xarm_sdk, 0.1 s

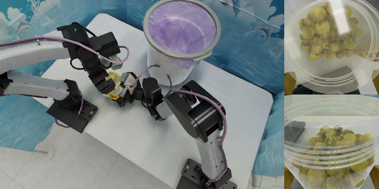R 149 182 60, -8 98 -20, 100 8 1, 93. L 117 227 132, 5 -4 -100, -41 -91 1, 93. Camera -99 -69 758, 35 18 -92, 49 -87 1
right.set_servo_cartesian([148.9, 182.3, 60.5, 177.5, -78.6, 96.9])
right.set_gripper_position(838)
left.set_servo_cartesian([116.7, 226.9, 132.1, 179.3, -3.6, -24.4])
left.set_gripper_position(840)

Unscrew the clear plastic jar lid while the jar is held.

right.set_servo_cartesian([147.9, 181.3, 46.7, 183.0, -77.0, 92.1])
right.set_gripper_position(740)
left.set_servo_cartesian([122.5, 228.9, 136.6, 180.1, -5.2, -23.0])
left.set_gripper_position(798)
